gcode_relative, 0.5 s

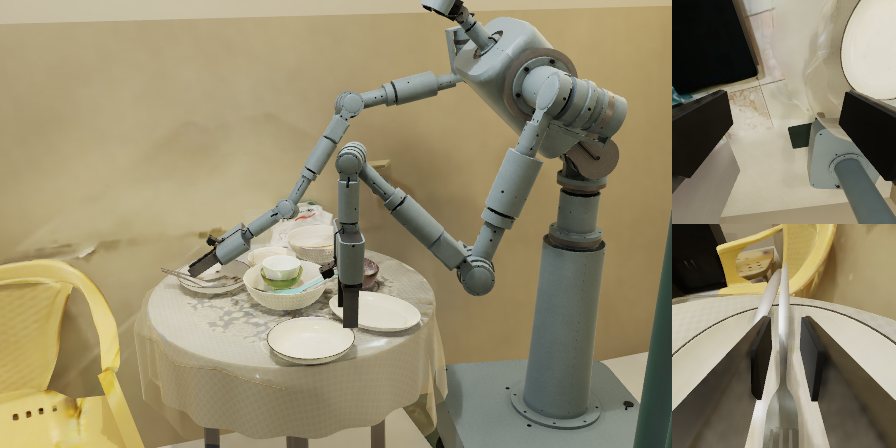R 811 -174 47, 84 3 -55, 0 -100 -6, 23. L 456 420 197, 1 3 -100, -1 -100 -3, 88. Camera 624 1774 882, -10 -93 -34, -99 11 0

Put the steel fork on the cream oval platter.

T1 G91 G1 X4.0 Y0.2 Z-9.0 A0.0 B0.0 C0.0 S16.9
